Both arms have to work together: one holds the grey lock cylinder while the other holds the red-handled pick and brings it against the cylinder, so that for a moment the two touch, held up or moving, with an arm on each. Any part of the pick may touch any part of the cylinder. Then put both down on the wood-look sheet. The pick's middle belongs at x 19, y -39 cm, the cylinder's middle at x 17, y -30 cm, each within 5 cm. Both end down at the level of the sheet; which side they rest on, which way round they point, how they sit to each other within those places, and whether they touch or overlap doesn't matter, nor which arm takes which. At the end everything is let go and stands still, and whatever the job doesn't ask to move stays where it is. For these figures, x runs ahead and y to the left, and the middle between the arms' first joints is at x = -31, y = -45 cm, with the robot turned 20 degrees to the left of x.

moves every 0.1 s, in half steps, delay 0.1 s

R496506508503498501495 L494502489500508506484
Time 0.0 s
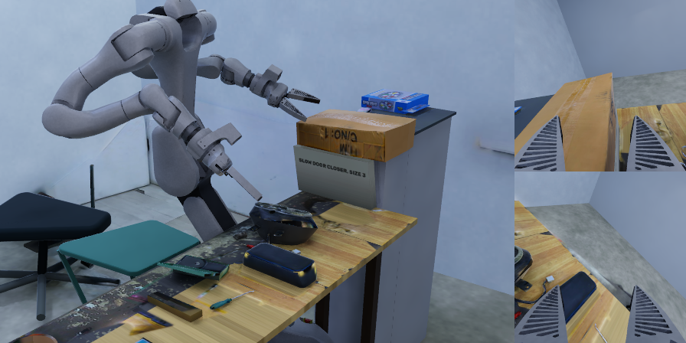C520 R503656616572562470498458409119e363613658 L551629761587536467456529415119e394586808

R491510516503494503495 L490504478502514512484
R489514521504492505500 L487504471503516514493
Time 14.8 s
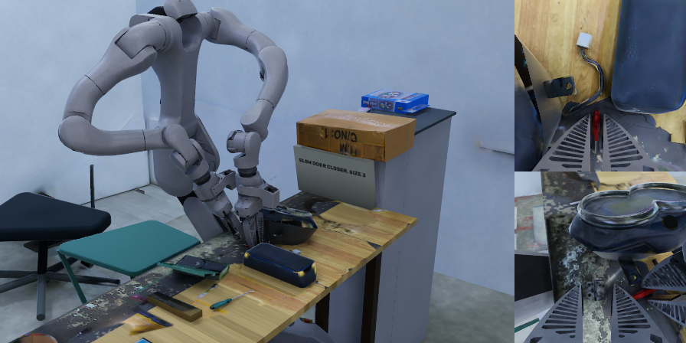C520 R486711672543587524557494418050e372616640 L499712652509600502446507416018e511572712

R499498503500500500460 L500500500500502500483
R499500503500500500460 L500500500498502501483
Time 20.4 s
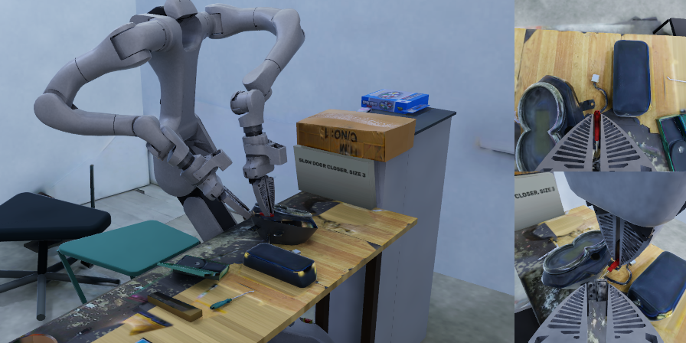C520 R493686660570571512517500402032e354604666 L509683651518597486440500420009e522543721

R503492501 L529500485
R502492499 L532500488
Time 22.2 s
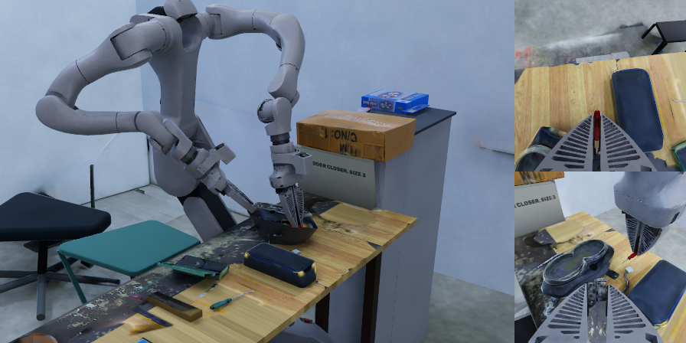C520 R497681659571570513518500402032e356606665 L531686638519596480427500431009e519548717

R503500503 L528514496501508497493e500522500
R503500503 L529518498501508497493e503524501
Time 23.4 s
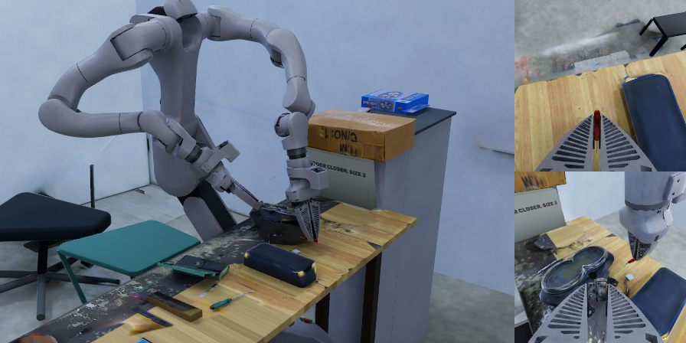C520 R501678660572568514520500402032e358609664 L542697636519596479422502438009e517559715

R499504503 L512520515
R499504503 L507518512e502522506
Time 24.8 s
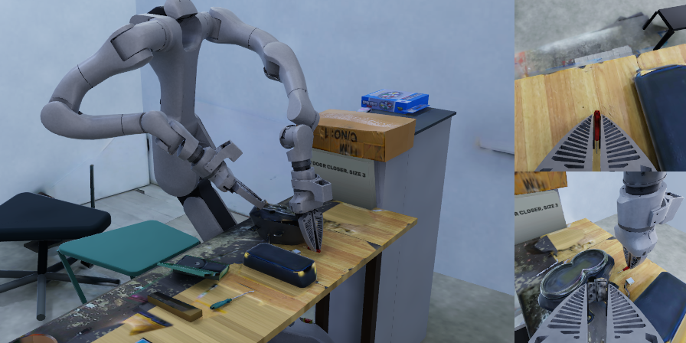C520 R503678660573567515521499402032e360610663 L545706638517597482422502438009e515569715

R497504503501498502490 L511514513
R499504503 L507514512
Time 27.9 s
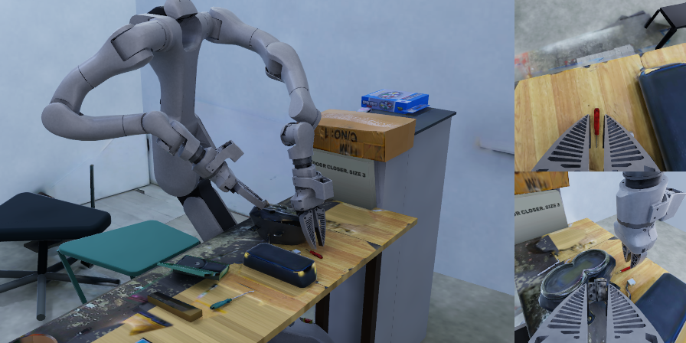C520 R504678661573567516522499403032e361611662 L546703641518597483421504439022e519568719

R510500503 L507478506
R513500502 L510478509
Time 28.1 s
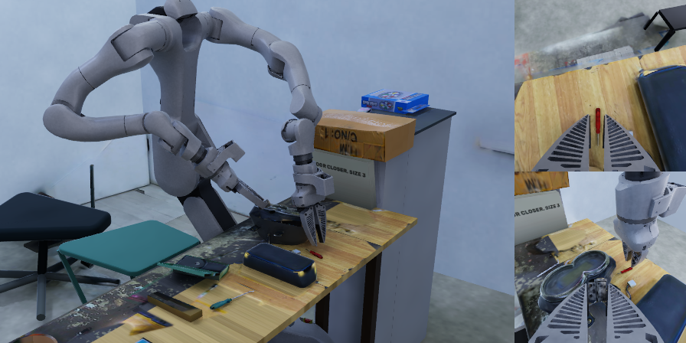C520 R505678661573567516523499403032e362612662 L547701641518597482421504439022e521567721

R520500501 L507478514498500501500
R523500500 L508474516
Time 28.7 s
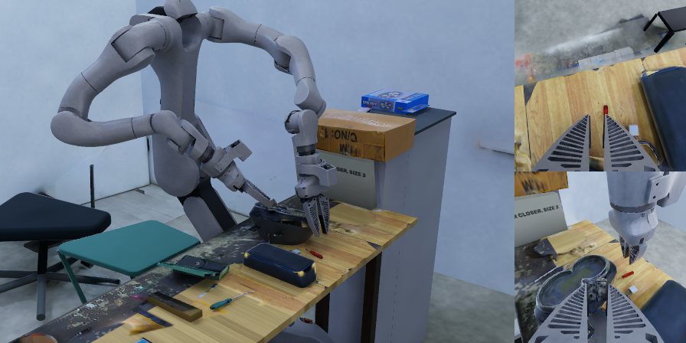C520 R511678662572567517523500403032e368618660 L549696646518597482421503439022e526563727

R530498500500500500490 L514484514
R532498499 L514486516
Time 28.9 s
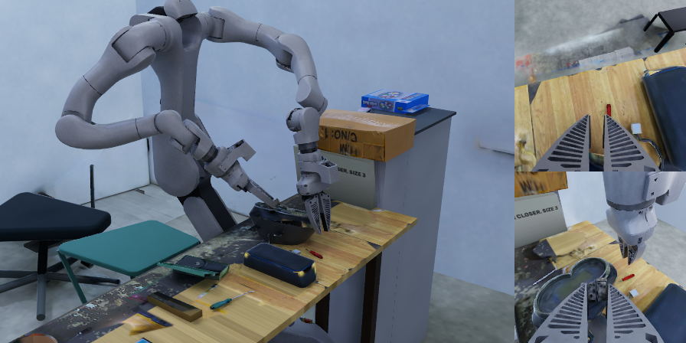C520 R514678662572567517523500403032e371620659 L551694647518597481421503439022e528562729

R533498503501500502490 L514486516496500501500
R533498503 L515488518
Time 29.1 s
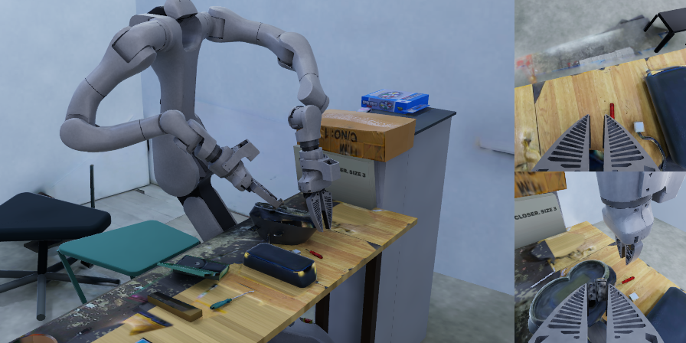C520 R517678663572567517523500403032e375622659 L552693649517597481420502439022e529561732

R532496501 L517488517
R530498502498500501490 L516488515
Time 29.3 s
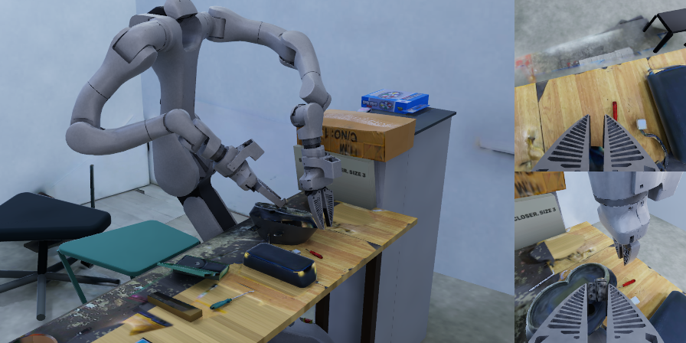C520 R520678663572567517523500403032e379624658 L553693651517597480421501439022e531560734

R530498502 L516488515
R532496499 L517488517
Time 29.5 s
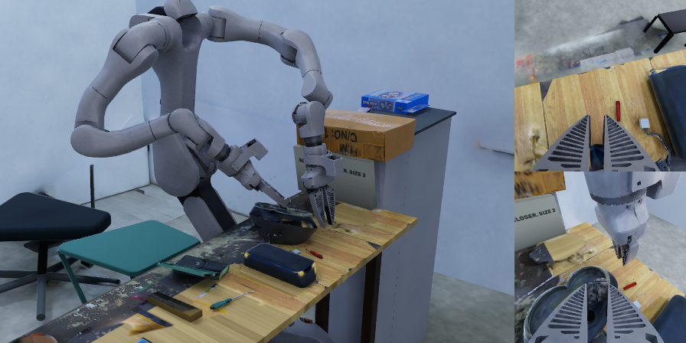C520 R523678664571568518524500403032e382626657 L555691653517596480421501439022e532559736

R531496497 L515488518
R532498499 L514490520
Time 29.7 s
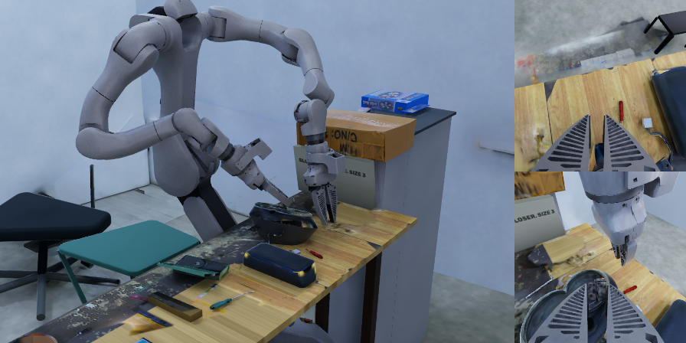C520 R525677664571568518524500403032e385628657 L556690654517596479421501439022e533559738

R532498499500500500490 L512490521498502501500
R533498498 L513490523
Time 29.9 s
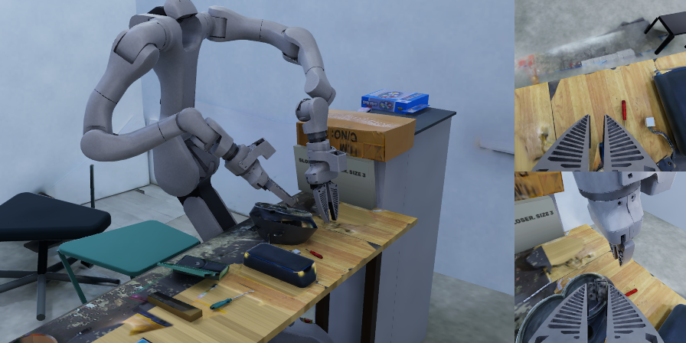C520 R528677664571568517524500403032e389629657 L557689656517596479421500439022e534558740

R531498504 L515492522
R531496504498498501490 L515492522
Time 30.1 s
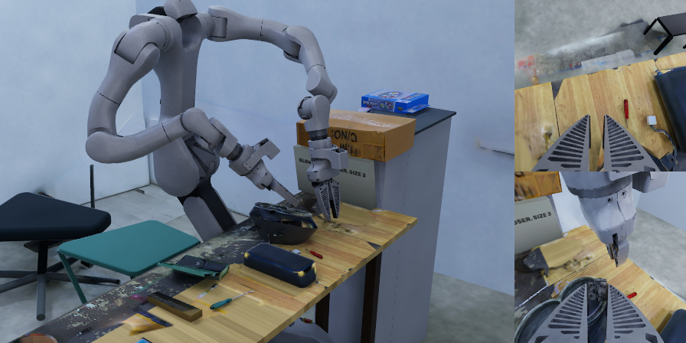C520 R531677664571568518524500403032e392630656 L559688658517596478421500439022e534557742

R530496502 L513492525
R532496501 L511494526
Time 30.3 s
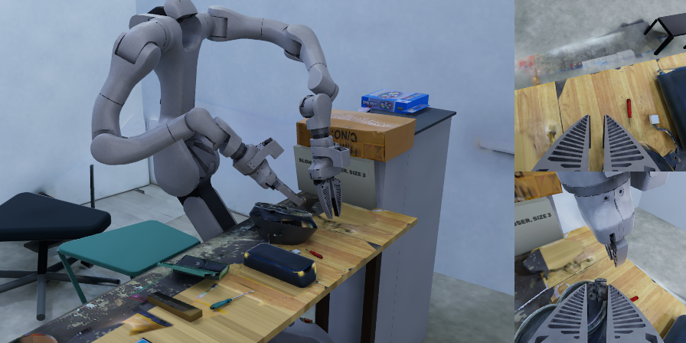C520 R534677665571568518525500403032e396631655 L560687660517596478421500439022e535556744

R530498500 L511494524
R532498499 L511494524500502500500
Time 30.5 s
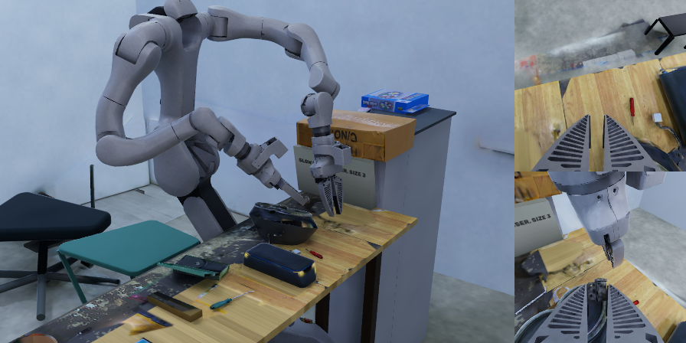C520 R537677665571568518525500403032e399632655 L561687662517596478421500439022e536555746

R532500499499500503490 L513494525e507502531
R532498501 L512494527e507502531
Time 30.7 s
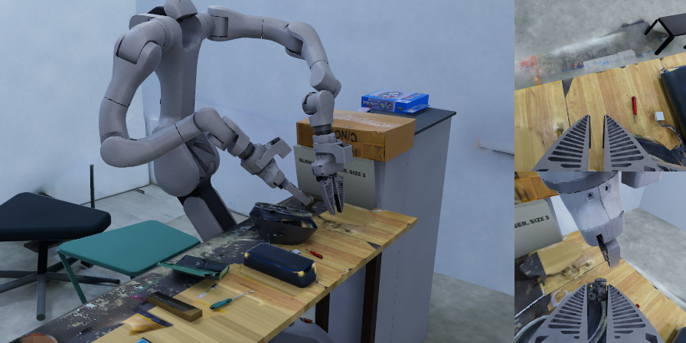C520 R540677665570569518525500403032e403633655 L563686664517596477420500440022e536555749

R532496501 L508498527
R530502502501500502490 L510498526500500500500
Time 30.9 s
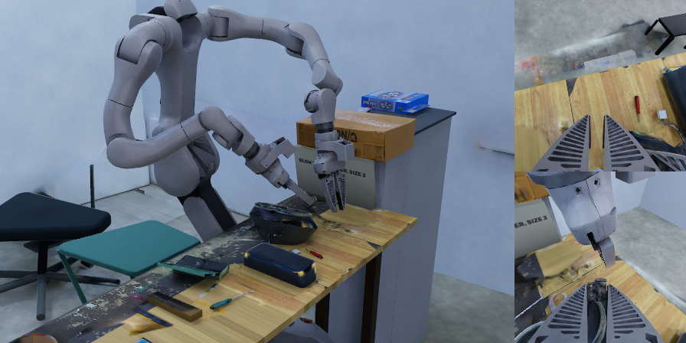C520 R543677666570569518526500403032e407634654 L564686667517596478420500440022e537555751

R530506502499500504490 L511496524
R529506504 L511494526
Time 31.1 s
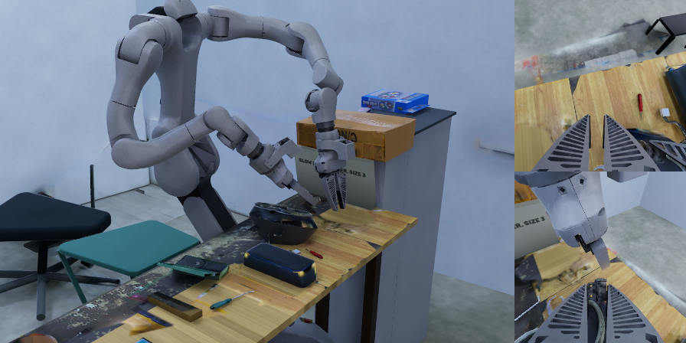C520 R545678666569570518526500403032e410634654 L565685669517596477420500440022e537555754

R529504504499500503490 L510494526498502501500
R527510503498502505490 L510496526
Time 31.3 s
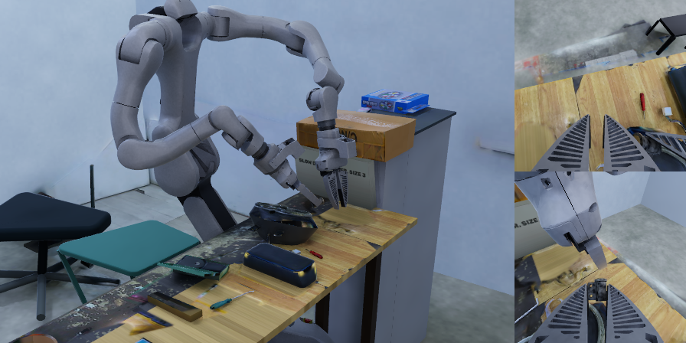C520 R548679667568571519526500403032e414635654 L566684671517596476420499440022e538554756

R528514500498502505490 L510498528
R529514502498502505490 L510498528
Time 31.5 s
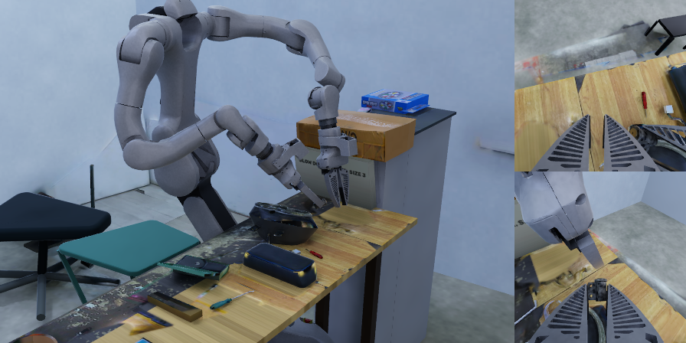C520 R550680667567572518526501403032e418635655 L568684673517596476420499440022e538553759

R524514502496502506490 L510496526
R522514503496500508490e543498495 L510496526
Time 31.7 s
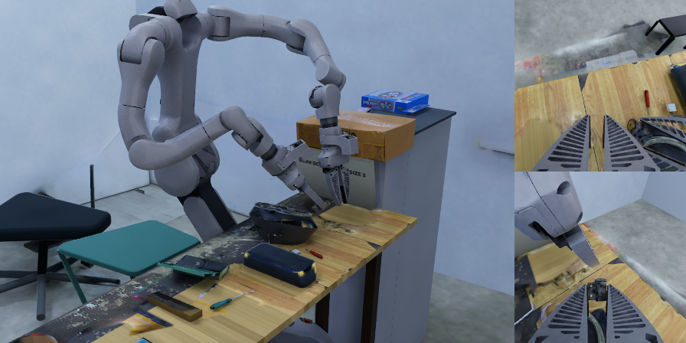C520 R553682668565574517525500403032e422635655 L569684675517596476420499440022e538553760

R522518501496500508490e542496493 L510496526
R523520498496502508490 L508498527
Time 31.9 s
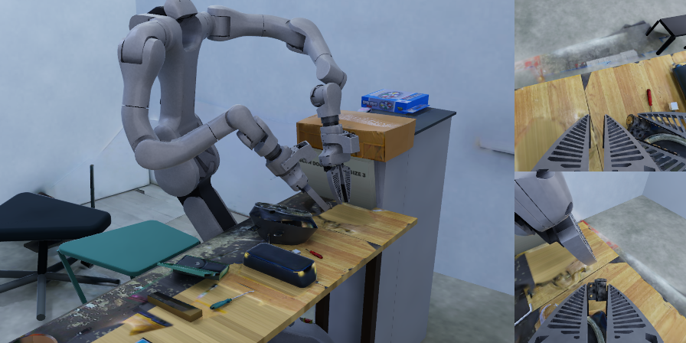C520 R555684668563576516525500403032e426634655 L570683678517596476420499440022e538552762

R520518501498502507490 L508498527e500504530
R516520503497502510490 L508498527499502498500e501506532
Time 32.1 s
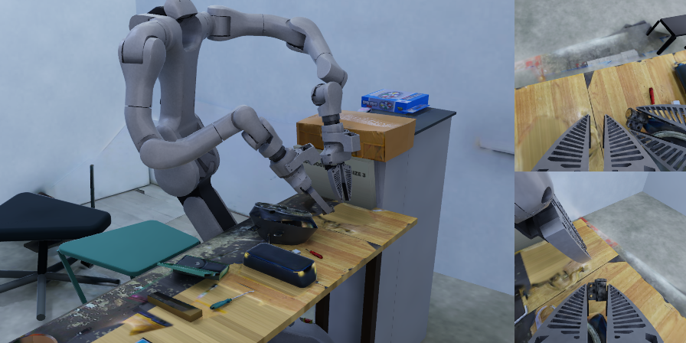C520 R557687668562577516525501403032e429634653 L571682680517596476420499440022e538552765

R515522499495502510490 L506500528
R518522485493502509490 L506500528
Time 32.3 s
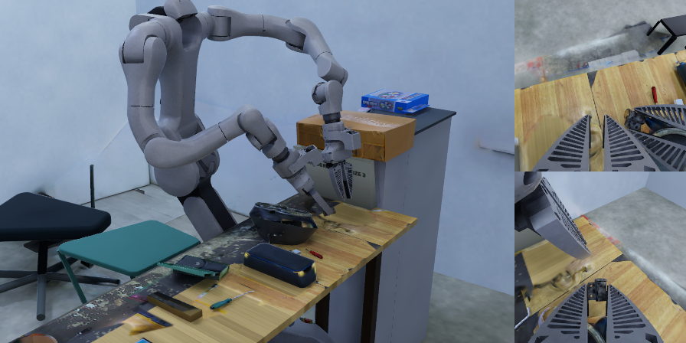C520 R557689671558579516525502403032e433633650 L572682682517595475419499441022e538552767

R519520482492502507490 L509498524
R512524498496502508490 L508498527
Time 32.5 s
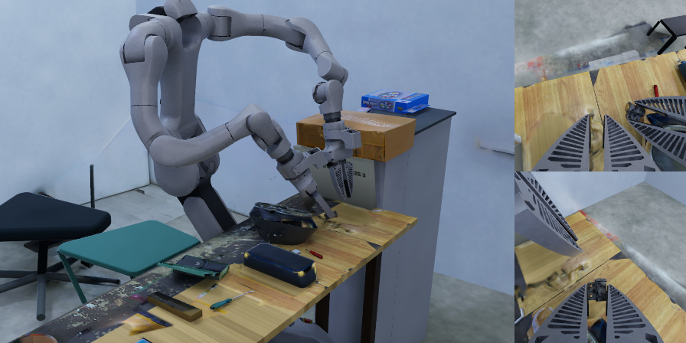C520 R559692669556581514524500403032e437632648 L573682684517595475420499441022e538552769

R511524500497502510490 L508496527
R510526503497500510490e538488493 L510496526
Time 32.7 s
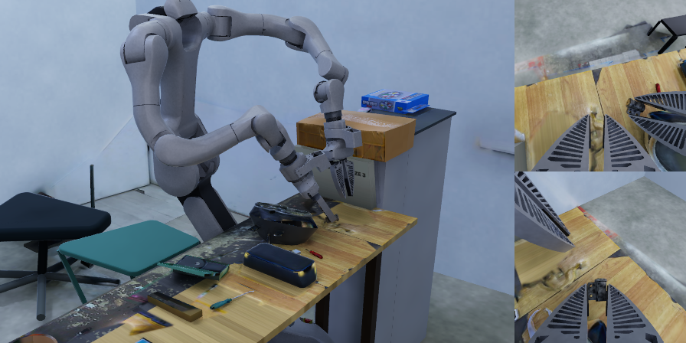C520 R559695669554583514523501403032e440631648 L574682687517595475420499441022e538552771

R513522495495500508490 L510498526
R509510497 L504500518e499504520
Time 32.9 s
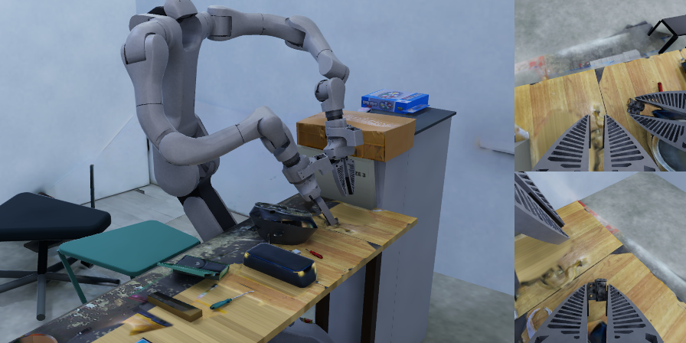C520 R560698669551585512523500403032e443630648 L575681689517595475420499441022e538551773

R504508501499502504490 L504498516e499504520
R501518502498502507490 L502500518500502500500
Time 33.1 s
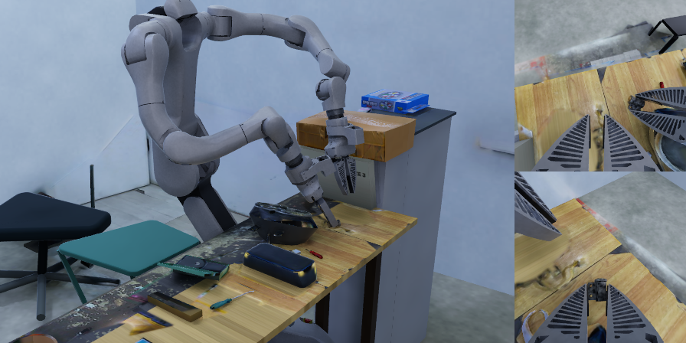C520 R561698669550586512522501402032e445629648 L576681690518595475420499441022e538551775

R503520501496500508490 L503500520
R503516501498500505490e520490491 L502500516
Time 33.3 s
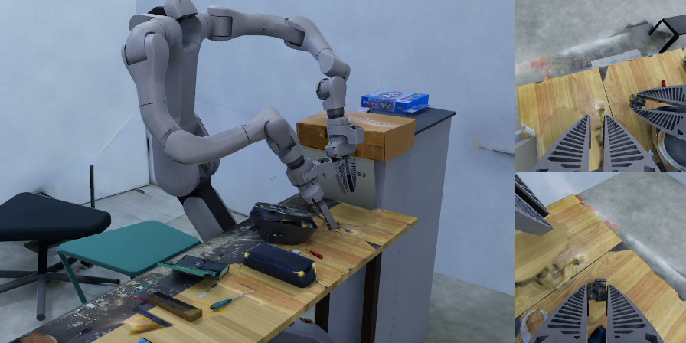C520 R561701669548587511522501402032e446629648 L576681692518595475419499441022e538552776

R502512499498500505490e517490487 L503498514
R505510492 L503498514
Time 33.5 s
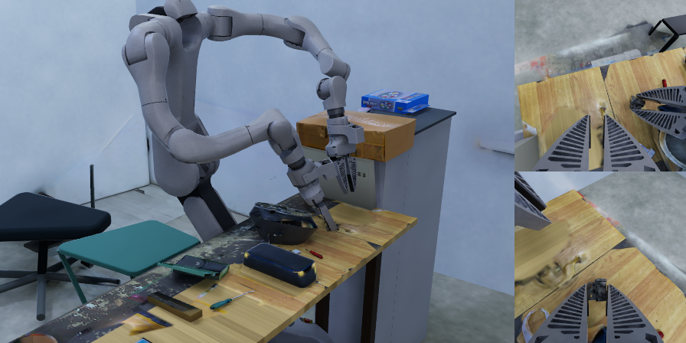C520 R560703670546588511522501402032e448628647 L577681693517595475419499441022e538551777

R506506493496502501490 L502498512
R503508497497502503490 L501500508
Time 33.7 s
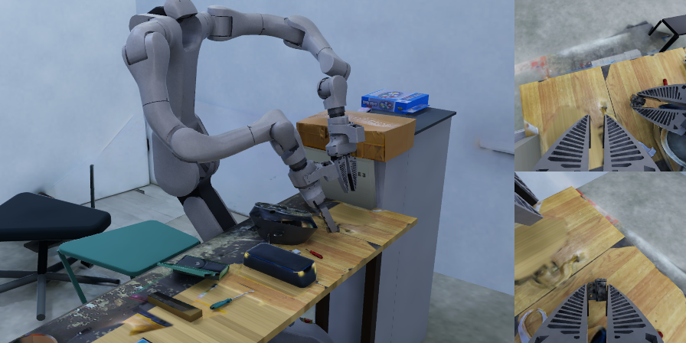C520 R561704669545589510521500402032e449627647 L577680694518595475419499441022e537551778

R503510501e516490486 L499500504
R501508497497500503490e515488477 L497500503
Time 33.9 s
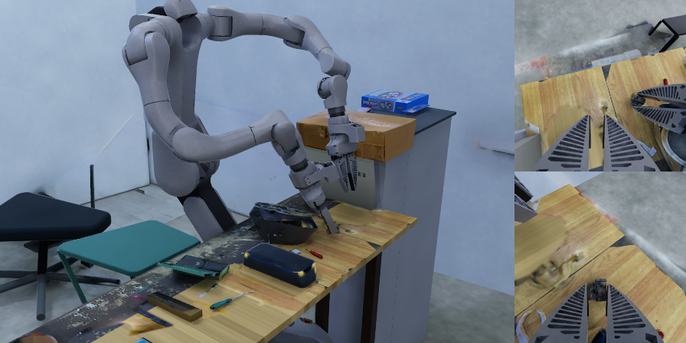C520 R560705671544589511521501402032e450627646 L577680694518595475419499441022e537551778

R507506485 L497502503
R507504491496500501490 L497502503
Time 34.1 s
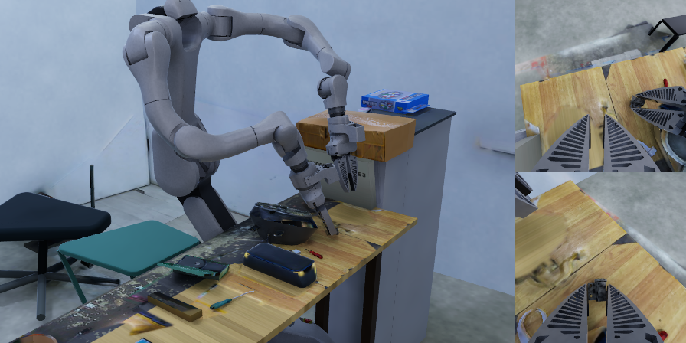C520 R561706669543590509521500402032e451626645 L577680694517595475419499441022e537551778

R501506497499500503490
R502506499499500503490e515490484
